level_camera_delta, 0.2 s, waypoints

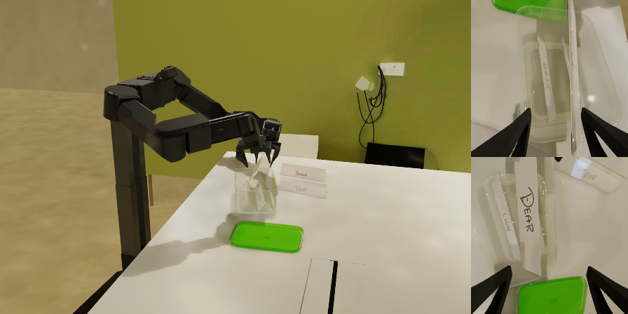R 83 618 1638, 29 93 20, 95 -26 -18, 83. L 114 677 1788, -23 70 -68, -97 -21 11, 56. Camera 807, 0 34 94, 100 0 0

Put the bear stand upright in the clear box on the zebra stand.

R498516506501500502501 L501490488499505498459
